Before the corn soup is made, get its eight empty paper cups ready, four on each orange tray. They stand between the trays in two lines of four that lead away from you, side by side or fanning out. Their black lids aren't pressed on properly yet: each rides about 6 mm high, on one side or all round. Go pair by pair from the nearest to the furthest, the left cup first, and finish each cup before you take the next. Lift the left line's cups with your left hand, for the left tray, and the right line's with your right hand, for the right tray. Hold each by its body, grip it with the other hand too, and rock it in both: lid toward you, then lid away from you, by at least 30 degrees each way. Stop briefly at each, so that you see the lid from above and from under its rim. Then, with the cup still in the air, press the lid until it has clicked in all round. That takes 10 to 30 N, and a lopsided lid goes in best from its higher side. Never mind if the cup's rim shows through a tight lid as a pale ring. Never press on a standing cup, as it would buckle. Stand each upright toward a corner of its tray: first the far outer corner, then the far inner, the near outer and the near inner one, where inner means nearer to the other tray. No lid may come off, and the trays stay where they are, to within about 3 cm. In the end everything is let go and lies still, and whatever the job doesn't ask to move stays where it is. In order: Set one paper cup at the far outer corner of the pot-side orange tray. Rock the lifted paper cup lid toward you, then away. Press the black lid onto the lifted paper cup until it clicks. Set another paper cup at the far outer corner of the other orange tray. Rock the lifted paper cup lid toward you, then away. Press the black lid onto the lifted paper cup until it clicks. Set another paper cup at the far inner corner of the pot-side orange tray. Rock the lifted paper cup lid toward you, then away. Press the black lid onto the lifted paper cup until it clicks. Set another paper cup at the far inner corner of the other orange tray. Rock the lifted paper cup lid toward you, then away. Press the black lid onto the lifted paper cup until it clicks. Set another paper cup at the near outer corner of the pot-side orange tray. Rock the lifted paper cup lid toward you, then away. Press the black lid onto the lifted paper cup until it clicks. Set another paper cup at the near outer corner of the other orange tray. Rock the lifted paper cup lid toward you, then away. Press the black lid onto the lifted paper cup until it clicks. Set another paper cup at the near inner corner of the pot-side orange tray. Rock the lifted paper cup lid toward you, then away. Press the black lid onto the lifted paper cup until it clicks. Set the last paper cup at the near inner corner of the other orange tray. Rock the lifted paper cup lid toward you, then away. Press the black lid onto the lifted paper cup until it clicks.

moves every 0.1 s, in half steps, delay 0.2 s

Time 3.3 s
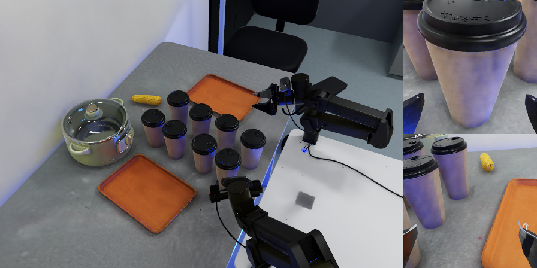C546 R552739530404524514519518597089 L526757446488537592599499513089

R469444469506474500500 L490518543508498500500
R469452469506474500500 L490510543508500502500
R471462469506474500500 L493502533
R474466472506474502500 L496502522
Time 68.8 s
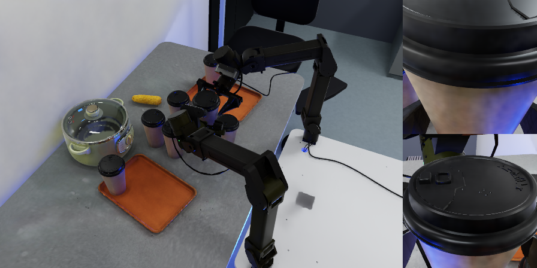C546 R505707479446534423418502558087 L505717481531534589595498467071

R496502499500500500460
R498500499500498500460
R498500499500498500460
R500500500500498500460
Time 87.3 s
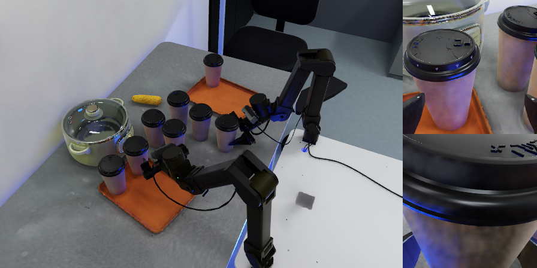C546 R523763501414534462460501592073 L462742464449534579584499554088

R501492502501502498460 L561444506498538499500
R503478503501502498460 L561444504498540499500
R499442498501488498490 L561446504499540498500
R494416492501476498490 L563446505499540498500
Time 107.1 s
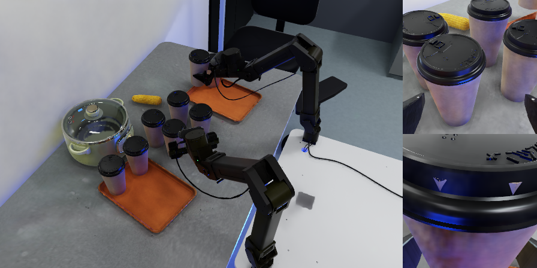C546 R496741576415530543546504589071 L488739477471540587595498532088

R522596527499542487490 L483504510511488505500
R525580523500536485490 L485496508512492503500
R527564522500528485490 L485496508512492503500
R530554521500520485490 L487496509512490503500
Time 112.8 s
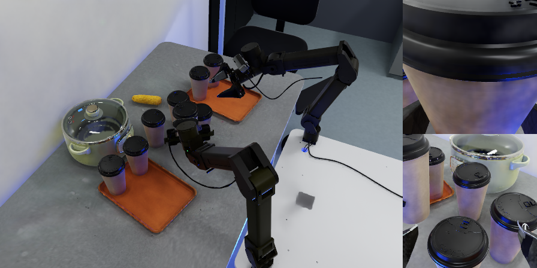C546 R513718521413534466464501593087 L489735489489536593599497513071

R513458429498456499500 L547452480501534502490
R513456429498456499500 L547452480501536502490
R514456427498456499500 L547452480502536501490
R515456429498456499500 L548452478502536501490
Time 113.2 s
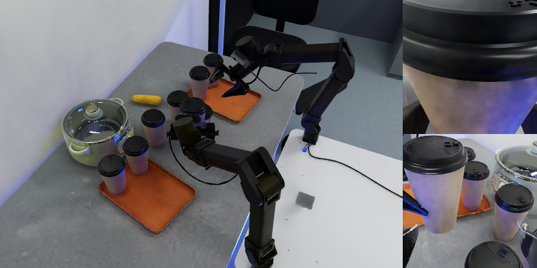C546 R513710510423534447443501582087 L495728487505536593600497496071

R515456429499456498500 L548452476502536501490
R517456430499456498500 L548452476502536501490
R515474454499472498500 L534468482502524501490
R514492479496486499500 L519484491502512501490
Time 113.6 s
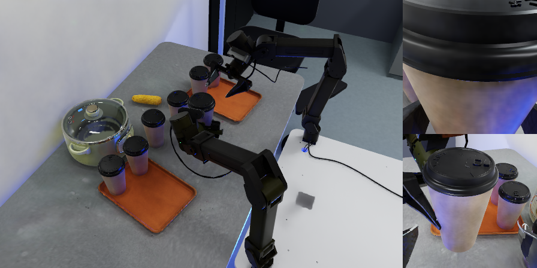C546 R514702498439535429424500565087 L502720483524535590597497475071

R508498494 L507494496
R507496496 L505492497
R505494495 L505490497
R505494495 L503490497
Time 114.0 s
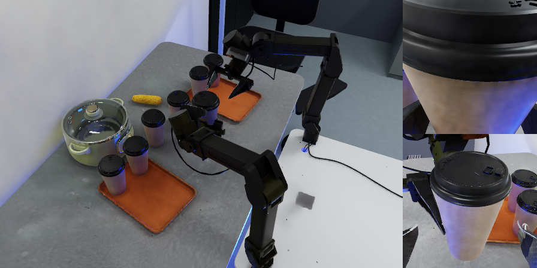C546 R515701494445535424419501559087 L505718482530536589595497469071

R505494497 L503492497
R502496499 L502494499
hold
hold
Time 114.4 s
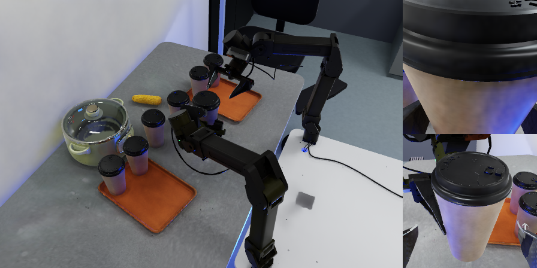C546 R515700493446534423418502558087 L505717482531535589595497468071

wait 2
R484512481
R467526462
R455532452
R457528459
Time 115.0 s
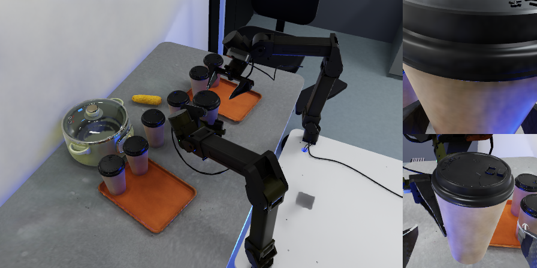C546 R514701491447533422417501556087 L505717482531535589595497468071

R467518468
R471514476
R475514479
R479514484
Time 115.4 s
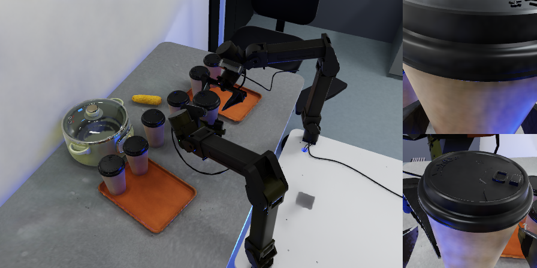C546 R508705483447533422417501556087 L505717482531535589595497468071

R483510487
R484510489
R487508494
R490506499
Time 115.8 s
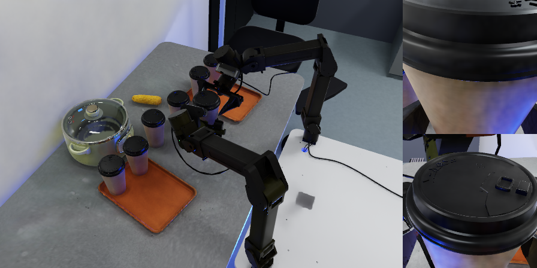C546 R506707480447533422417501556087 L505717482531535589595497468071

R494504500502504499460
R494504500502504499460
R496504499501502498460
R496504499501502498460
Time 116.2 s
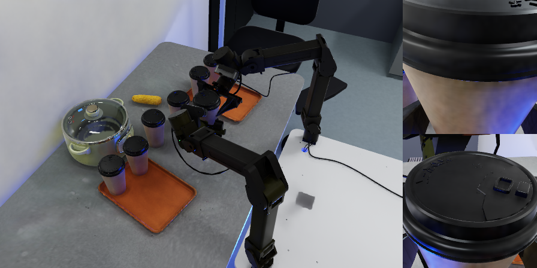C546 R505707479447534422418501557079 L506717481531534589595497468071

R496504501501502498460
R498504499506502508490 L496500501506500510490
R500504500510502517490 L493500502509500519490
R502502499517502529490 L490498506516500531490
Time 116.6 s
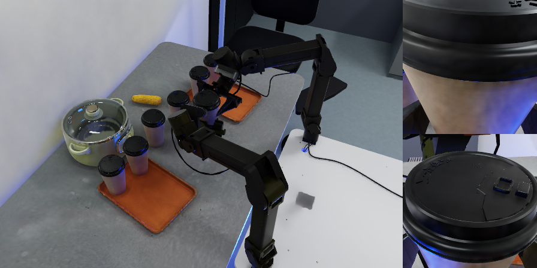C546 R505707479446534423418500557078 L505717481531534589595498468071

R502500499521500537490 L490496506520498541490
R502500499522500541490 L490496508521498543490
R502502501521500543490 L490494508523498546490
R502502501521500543490 L490494508523498546490
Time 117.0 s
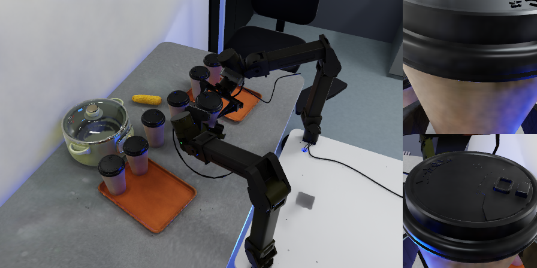C546 R505708478440531426420481557078 L505717482526531591593517468071

R502500499521500543490 L490492508523498544490
R502498499519500536490 L490490506521500539490
R502498501516500531490 L492490506516500531490
R502498501509500519490 L495492503511498520490
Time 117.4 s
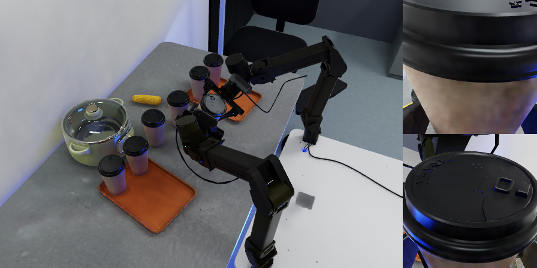C546 R506709478433523430429452552078 L503717482518524595584547473071

R502500501504500507490 L499496502506498510490
L499496502
hold
hold
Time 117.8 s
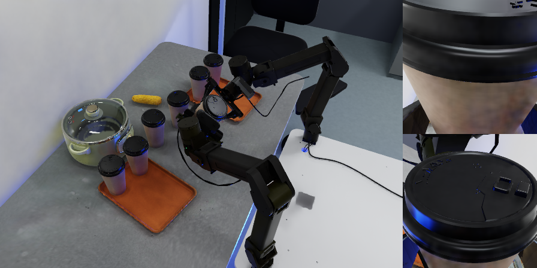C546 R506709478431521430433444549078 L502716483516522596580554475071

hold
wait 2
R498500501494502486490 L502500501495500488490
R498500501486500474490 L502502499488500476490
R495500503481500464490 L505504497481500464490
